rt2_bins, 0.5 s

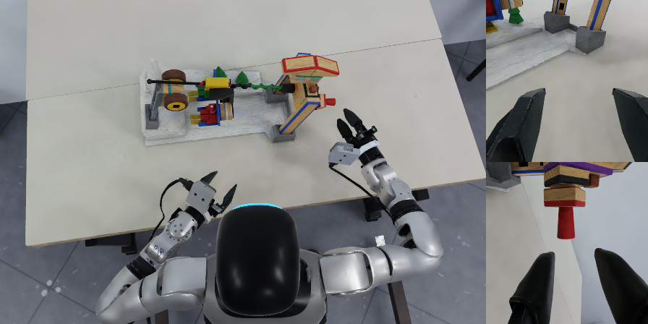R 361 -217 108, 91 41 -7, 20 -27 94, 31. L 224 71 78, 76 -60 -27, -61 -79 3, 52. Camera -32 36 1013, 31 -1 -95, -4 -100 0

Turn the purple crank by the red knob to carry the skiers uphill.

0 128 128 127 128 128 128 155 128 128 128 128 128 128 91
